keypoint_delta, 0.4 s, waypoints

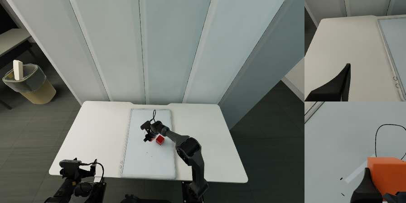R -11 900 411, -16 98 14, 72 2 69, 50. L -358 711 184, -1 55 84, 100 8 -4, 100. Camera 1000, 0 76 65, 100 0 0

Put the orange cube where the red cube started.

R501502398502498510495497503 L500500500
